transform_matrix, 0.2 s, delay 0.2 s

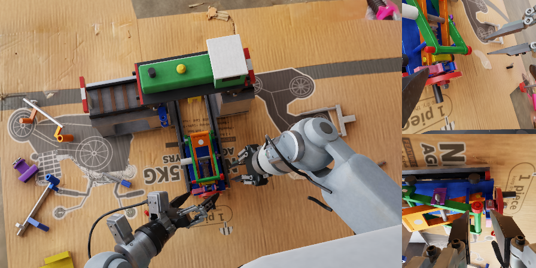R 298 -55 111, 8 44 -90, -100 4 -7, 23. L 266 23 125, 46 -77 -45, -27 -60 75, 101. Camera 110 65 1206, 26 -6 -96, -22 -98 0
right matrix: -0.009 -0.997 0.080 0.298 -0.899 0.043 0.435 -0.055 -0.437 -0.068 -0.897 0.111; gripper: 0.023
left matrix: 0.845 -0.267 0.462 0.266 0.230 -0.600 -0.766 0.023 0.482 0.754 -0.446 0.125; gripper: 0.101

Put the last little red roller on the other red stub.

right matrix: -0.006 -0.996 0.084 0.298 -0.898 0.043 0.438 -0.057 -0.440 -0.073 -0.895 0.118; gripper: 0.024
left matrix: 0.845 -0.267 0.463 0.266 0.230 -0.600 -0.766 0.023 0.482 0.754 -0.446 0.124
